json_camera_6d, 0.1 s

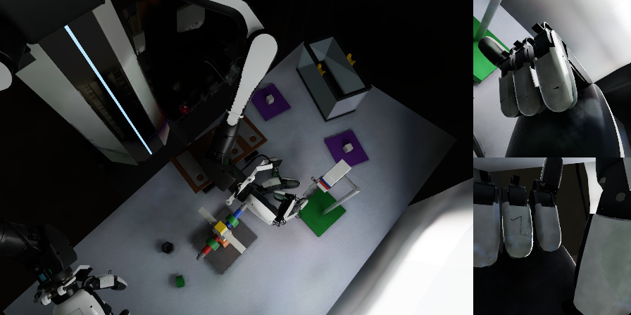R -269 337 709, 75 5 66, -24 -90 35, 42, tips 39 101 69, 40 35 75, 23 74 8, 39 72 -5, 53 72 -17. L 165 93 791, 76 -4 65, 34 88 -34, 30, tips 30 -100 72, 31 -44 74, 19 -74 9, 32 -73 -5, 47 -73 -20. Camera 857, 0 -36 -93
{"right": {"position": [-0.269, 0.337, 0.709], "rotation": [-0.614, 0.423, 0.666, -0.243, -0.905, 0.349], "gripper": 0.042, "thumb": [0.039, 0.101, 0.069], "index": [0.040, 0.035, 0.075], "middle": [0.023, 0.074, 0.008], "ring": [0.039, 0.072, -0.005], "little": [0.053, 0.072, -0.017]}, "left": {"position": [0.165, 0.093, 0.791], "rotation": [0.552, -0.478, -0.683, 0.339, 0.877, -0.341], "gripper": 0.030, "thumb": [0.030, -0.100, 0.072], "index": [0.031, -0.044, 0.074], "middle": [0.019, -0.074, 0.009], "ring": [0.032, -0.073, -0.005], "little": [0.047, -0.073, -0.020]}}

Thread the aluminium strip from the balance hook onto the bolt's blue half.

{"right": {"position": [-0.269, 0.337, 0.709], "rotation": [-0.615, 0.423, 0.666, -0.245, -0.905, 0.349], "gripper": 0.048, "thumb": [0.039, 0.101, 0.069], "index": [0.040, 0.035, 0.074], "middle": [0.023, 0.074, 0.008], "ring": [0.039, 0.072, -0.005], "little": [0.053, 0.072, -0.017]}, "left": {"position": [0.187, 0.085, 0.797], "rotation": [0.537, -0.486, -0.690, 0.363, 0.871, -0.331], "gripper": 0.032, "thumb": [0.030, -0.100, 0.071], "index": [0.031, -0.045, 0.074], "middle": [0.019, -0.074, 0.009], "ring": [0.032, -0.073, -0.005], "little": [0.047, -0.073, -0.020]}}
